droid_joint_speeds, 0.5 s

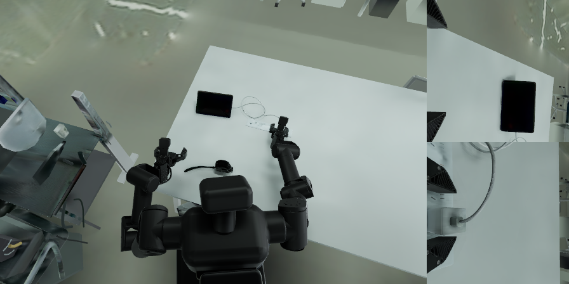R joints -35 -22 19 -53 -44 23 -24, 685 -405 38, 76 -29 -59, -36 -93 0, 63. L joints -2 22 6 -139 56 79 29, 480 219 208, 80 -14 -59, -16 -99 1, 108. Camera -154 34 1383, 49 -1 -87, -4 -100 0

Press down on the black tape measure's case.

[0.54, -0.45, -0.07, -1.21, -0.33, 0.59, -0.14, 0.41, -0.01, 0.13, -0.09, 0.04, 0.18, -0.10, 0.13, 0.00]
